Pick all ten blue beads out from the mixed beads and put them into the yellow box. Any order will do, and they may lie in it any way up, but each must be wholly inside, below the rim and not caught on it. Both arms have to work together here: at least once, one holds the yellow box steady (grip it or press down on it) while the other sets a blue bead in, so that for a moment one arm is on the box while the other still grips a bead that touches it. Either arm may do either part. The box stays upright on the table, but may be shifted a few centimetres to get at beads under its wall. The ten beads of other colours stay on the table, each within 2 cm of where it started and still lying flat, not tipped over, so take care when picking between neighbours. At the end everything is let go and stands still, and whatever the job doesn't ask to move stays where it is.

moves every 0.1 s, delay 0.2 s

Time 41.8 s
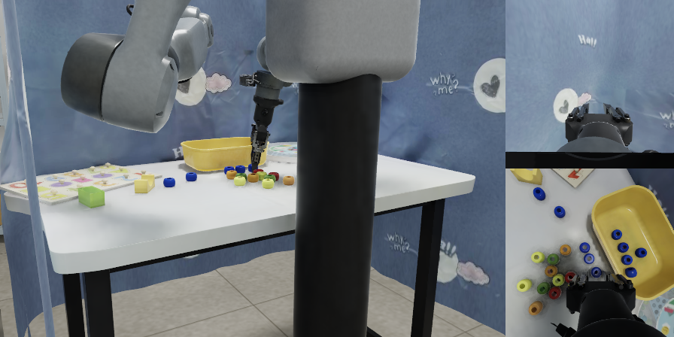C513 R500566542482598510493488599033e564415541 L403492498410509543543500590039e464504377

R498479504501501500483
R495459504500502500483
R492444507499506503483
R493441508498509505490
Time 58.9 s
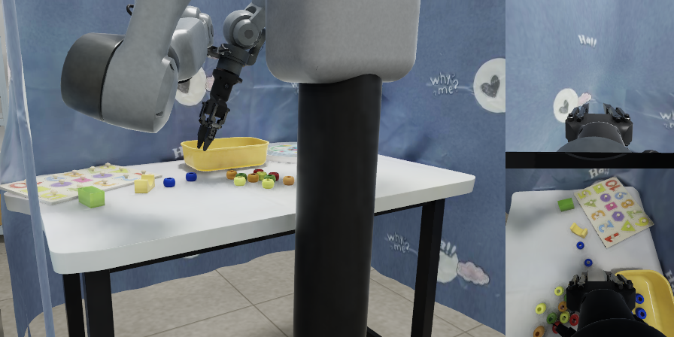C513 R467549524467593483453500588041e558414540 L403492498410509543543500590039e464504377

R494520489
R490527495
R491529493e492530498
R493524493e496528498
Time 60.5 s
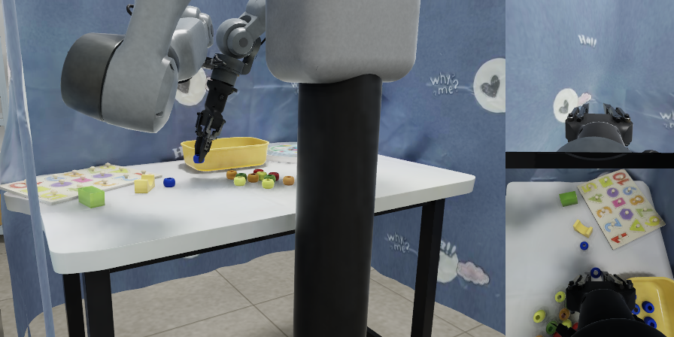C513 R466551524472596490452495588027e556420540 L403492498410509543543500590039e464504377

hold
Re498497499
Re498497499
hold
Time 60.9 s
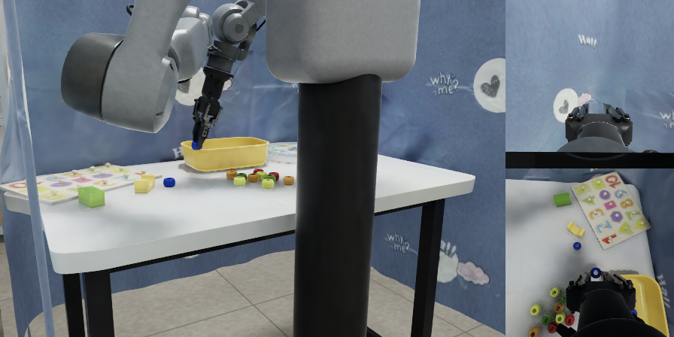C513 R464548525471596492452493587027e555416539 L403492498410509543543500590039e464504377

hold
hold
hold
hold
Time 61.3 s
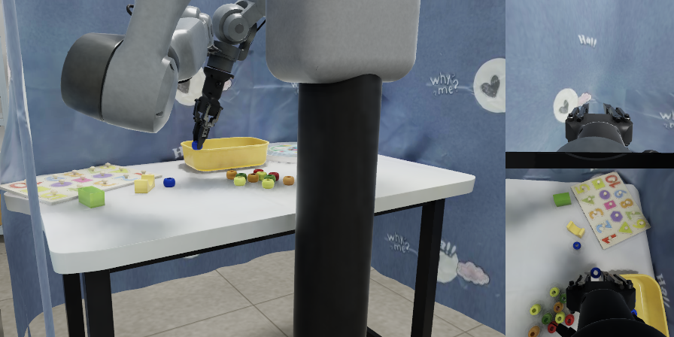C513 R464548525471596493452492587027e555415539 L403492498410509543543500590039e464504377

R500498515
R501495530502500499490
R500493538503501499490
R500496536503501500490
R500499539503501500490e495494498
R502501535e494495497
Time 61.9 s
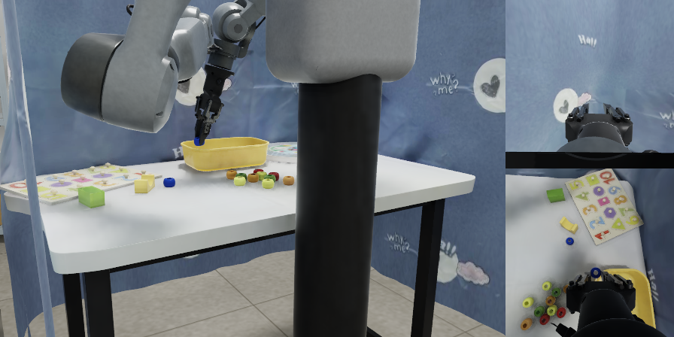C513 R464546535473596494451491587027e555413539 L403492498410509543543500590039e464504377

R501504537503501499490
R500508537503501499490
R500509532
R499518526502500499490
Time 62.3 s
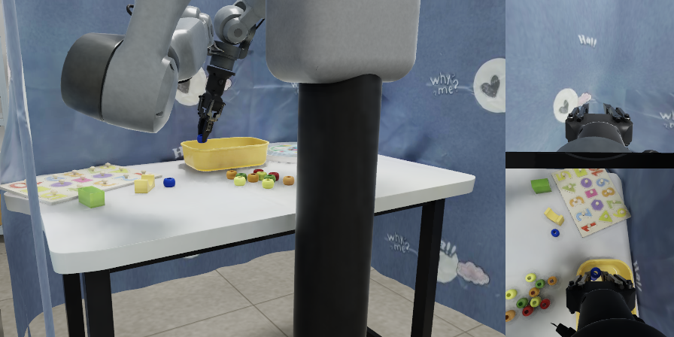C513 R465547549473596497452489587027e553413538 L403492498410509543543500590039e464504377

R496527523503500498490
R497522513
R496520504e498523500
R495521502e499526500
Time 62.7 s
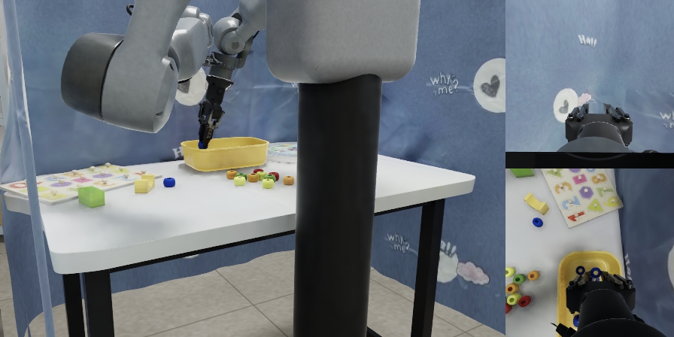C513 R464555559475597500452487587027e549420538 L403492498410509543543500590039e464504377

R496523499
R496521500
R495513500500500500515
R498507499500500500515
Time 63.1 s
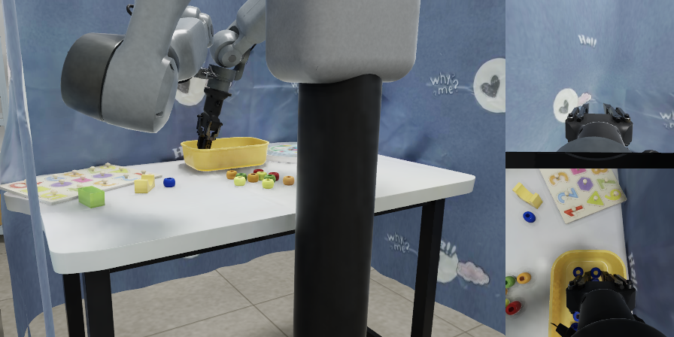C513 R462562560475597501452487587027e548427537 L403492498410509543543500590039e464504377

R504480497497500503512e521492508
R509458494494499505500e538477513
R506453484490500509500
R500460470487500512500
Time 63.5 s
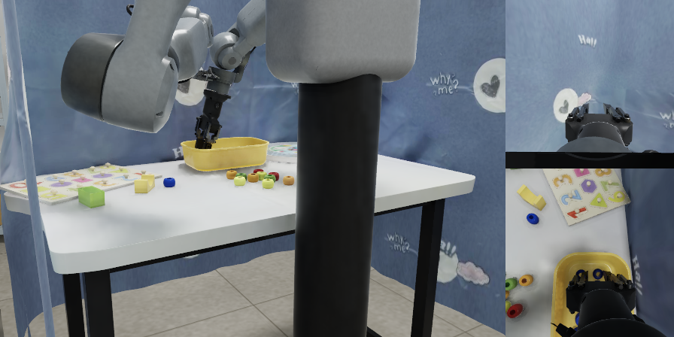C513 R463560557473596497451489586040e550428538 L403492498410509543543500590039e464504377

R500467459484499512500
R499467460485499512500
R500480480492500507500
R502494495497500502500
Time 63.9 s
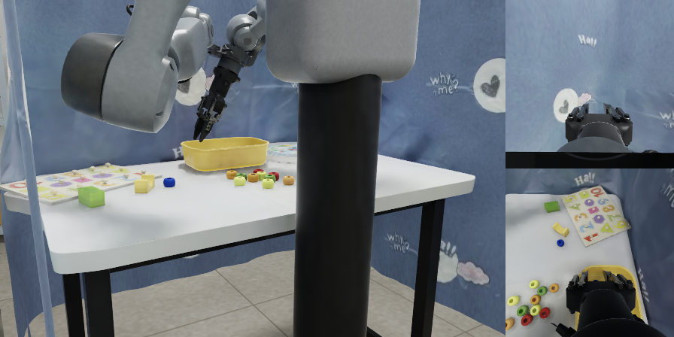C513 R462543541457587476450499587041e565422542 L403492498410509543543500590039e464504377

hold
R500499502
R500499502
R500499502
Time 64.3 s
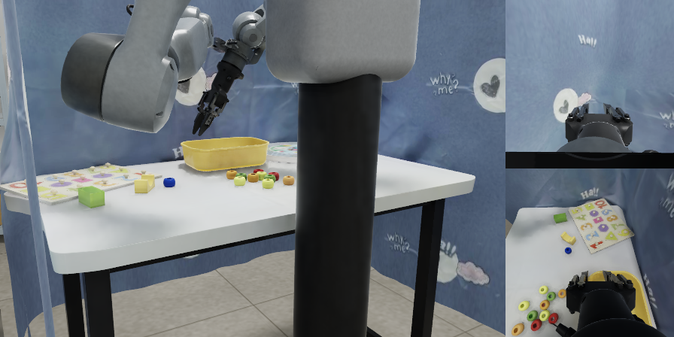C513 R463541539456586474450501587041e569421543 L403492498410509543543500590039e464504377

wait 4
R498502485
R495503471
R496504463
R497506462
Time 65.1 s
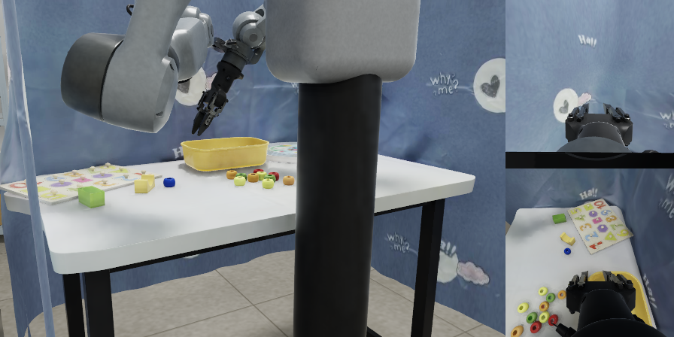C513 R461541536455585475451500587041e569422543 L403492498410509543543500590039e464504377

R497509461
R497509462
R497512463
R496515463
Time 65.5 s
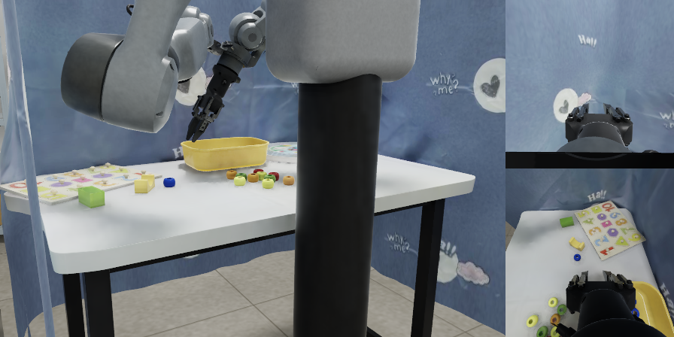C513 R460544524455585475451500587041e568423542 L403492498410509543543500590039e464504377

R497516464
R494520468
R491525471
R493520478
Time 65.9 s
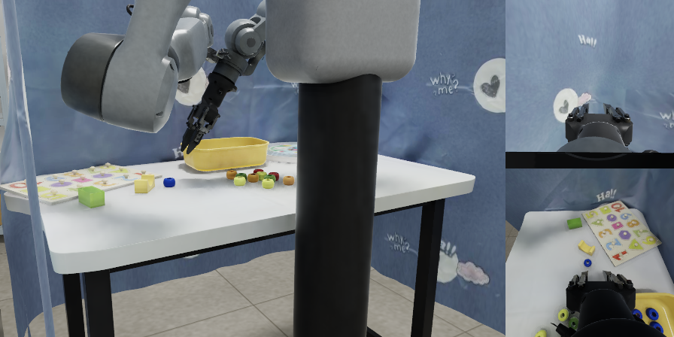C513 R457550511454585475451500587041e564429542 L403492498410509543543500590039e464504377

R491522485
R486526491
R487526489
R490522490
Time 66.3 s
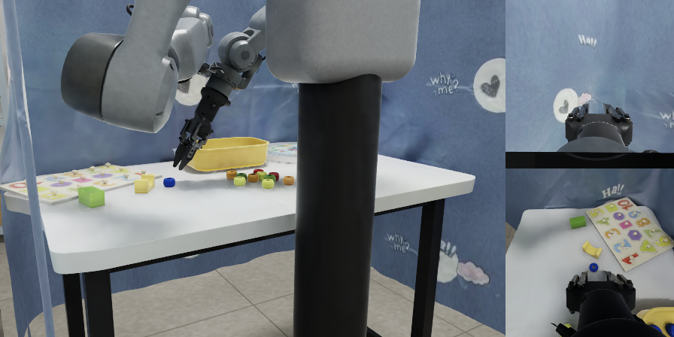C513 R454558505455585474451500587041e559435540 L403492498410509543543500590039e464504377

R494515494e495518495
R497510495e500515497
R498505496500500500491
R500503499500500500490
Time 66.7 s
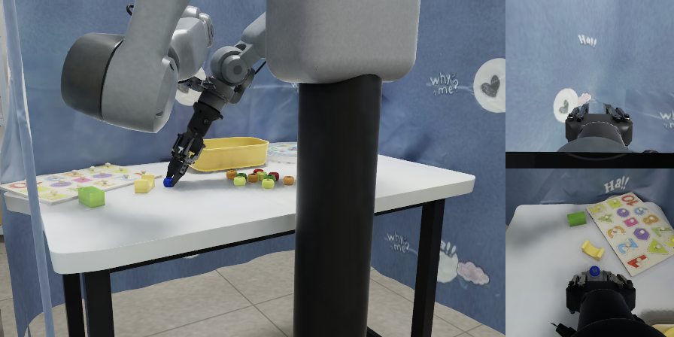C513 R450566502455585474450500587041e554442538 L403492498410509543543500590039e464504377

R500501500500500500471
R500500499501500500476
R508482504502500499483
R517463507502500498483e523475511
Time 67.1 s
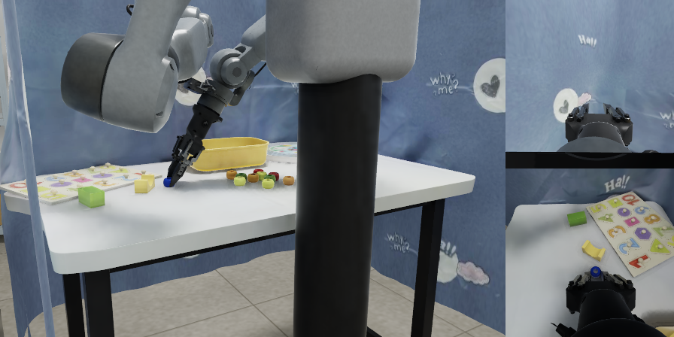C513 R450566503455585474451500587027e556441538 L403492498410509543543500590039e464504377

R518457527505501498483e525465511
R520462540508501497490
R522465545509502495490
R522466543509502495490
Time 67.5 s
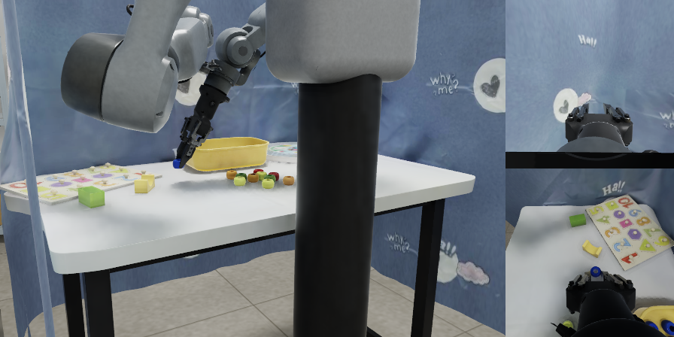C513 R458552511459589480451497587027e562432541 L403492498410509543543500590039e464504377

R512479526505501498490e504468500
R504492509e497482499
R503500501
R500500499
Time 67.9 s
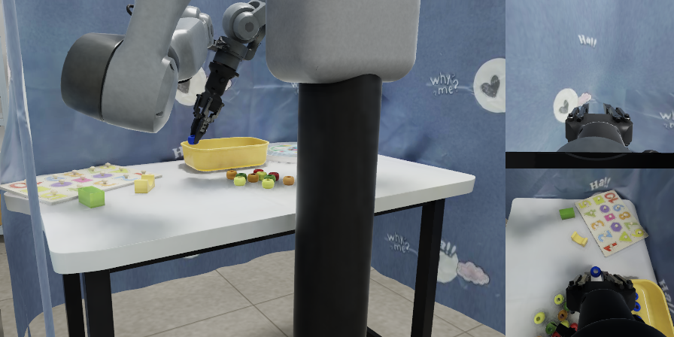C513 R463544521462591487453493588027e566421542 L403492498410509543543500590039e464504377

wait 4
R508501513501500499490
R516501526
R520501536502501499490
R514500526e505486499
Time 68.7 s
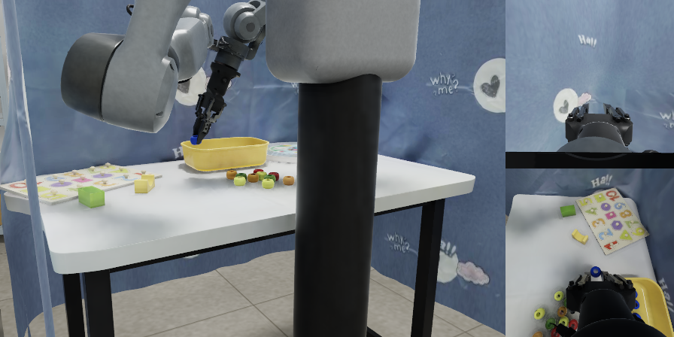C513 R466544525463592487451493587027e566418542 L403492498410509543543500590039e464504377

R513501524e503486499
R516501529502500499490
R520502536
R513501525
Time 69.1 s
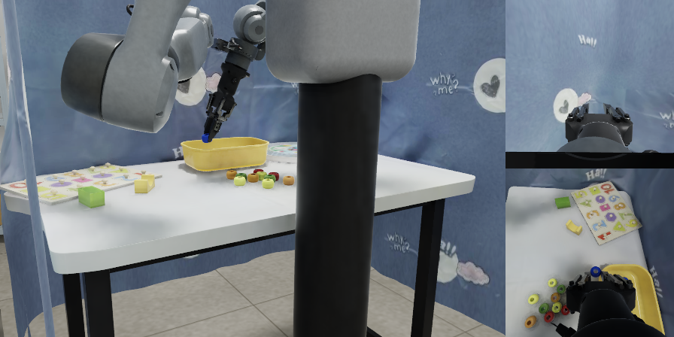C513 R471544533464592488452492587027e569415542 L403492498410509543543500590039e464504377

R514502525502501499490
R517503528
R521503535
R515502526
